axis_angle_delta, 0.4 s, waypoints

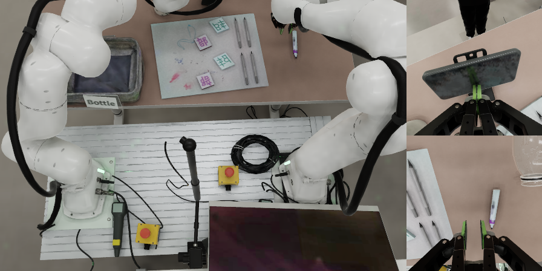R 459 -348 89, 0 -1 -100, 0 -100 1, 27. L 669 -78 76, 59 -24 -77, -38 -93 0, 1. Camera -265 -25 1155, 30 -1 -95, -4 -100 0

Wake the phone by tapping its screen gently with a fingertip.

right position: 0.1 0.0 0.0; rotation: 0.64 0.35 0.69 0.7
left position: -0.3 -0.1 0.1; rotation: 0.13 0.16 -0.98 2.9; gripper: 0.0
